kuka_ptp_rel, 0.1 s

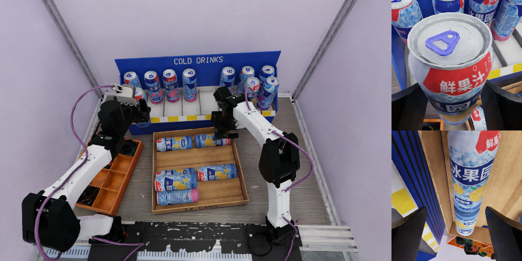R joints 23 119 108 -65 2 107, 419 -90 129, 22 8 -97, -97 -11 -22, 79. L joints -12 76 57 10 -1 0, 436 221 275, 96 -18 -19, -19 -98 0, 64. Camera -95 -21 892, 56 2 -83, 1 -100 -2

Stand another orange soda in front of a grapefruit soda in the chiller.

R: PTP_REL {A1 0.03, A2 0.68, A3 0.17, A4 -0.05, A5 -0.01, A6 0.03}
R: GRIP(79.9)
L: PTP_REL {A1 -0.14, A2 1.35, A3 0.54, A4 3.32, A5 -0.56, A6 0.32}
L: GRIP(23.5)
